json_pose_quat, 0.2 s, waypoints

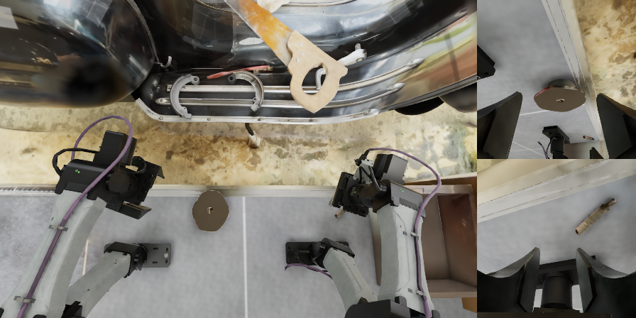R 151 -335 79, 10 1 -100, -34 -94 -4, 42. L 186 210 136, 0 0 -100, 94 -35 0, 87. Camera 146 -1 824, 19 -4 -98, -1 -100 4
{"right": {"position": [0.151, -0.335, 0.079], "rotation": [0.011, -0.984, 0.173, -0.048], "gripper": 0.042}, "left": {"position": [0.186, 0.210, 0.136], "rotation": [0.001, 0.821, 0.571, 0.001], "gripper": 0.087}}

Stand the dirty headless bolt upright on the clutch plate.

{"right": {"position": [0.143, -0.357, 0.060], "rotation": [-0.010, -0.986, 0.164, -0.030]}, "left": {"rotation": [-0.001, 0.820, 0.573, 0.002]}}
